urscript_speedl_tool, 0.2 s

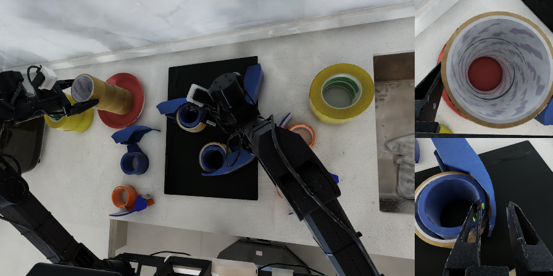R -262 643 184, -81 45 38, 42 -1 91, 25. L -589 554 220, 53 72 46, 70 -6 -71, 92. Camera 719, -34 93 11, 94 34 0

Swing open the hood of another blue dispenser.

speedl(in_tool([0.000, -0.001, -0.002, 0.00, -0.01, 0.01]), a=5) # right
rq_move(255) # right
speedl(in_tool([0.006, 0.001, -0.002, 0.00, 0.00, 0.00]), a=5) # left
rq_move(125) # left
